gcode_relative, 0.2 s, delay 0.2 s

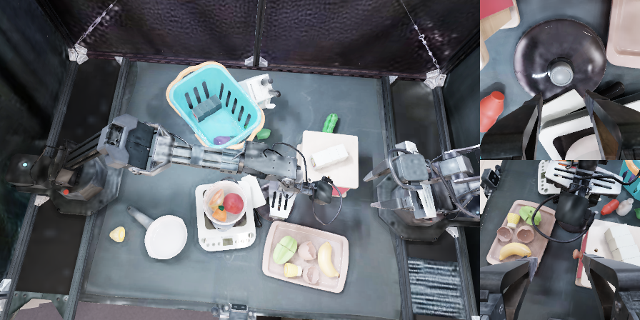R -37 -263 242, -11 64 -76, 99 16 0, 48. L -19 -72 66, -2 -2 -100, -99 12 2, 39. Camera -234 21 923, 34 1 -94, 7 -100 2

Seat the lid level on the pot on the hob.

T1 G91 G1 X0.0 Y0.0 Z0.0 A0.0 B0.0 C0.0 S49.1
T2 G91 G1 X0.0 Y-2.8 Z-10.0 A1.0 B0.1 C0.0 S38.7
